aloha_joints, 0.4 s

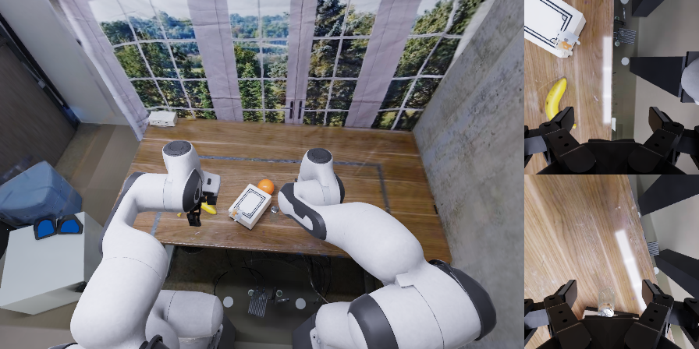R joints 2 -17 17 -149 7 132 79, 394 -115 211, 0 0 -100, -94 34 0, 73. L joints 0 -39 0 -155 -1 112 45, 319 248 285, -6 -1 -100, -100 0 6, 85. Camera -91 20 1156, 55 3 -83, 6 -100 1
[0.003, -0.688, -0.005, -2.700, -0.018, 1.955, 0.793, 1.00, 0.032, -0.296, 0.303, -2.595, 0.119, 2.308, 1.373, 0.86]

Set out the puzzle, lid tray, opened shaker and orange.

[0.003, -0.688, -0.005, -2.700, -0.018, 1.955, 0.793, 1.00, 0.034, -0.049, 0.402, -2.460, 0.037, 2.409, 1.668, 0.80]
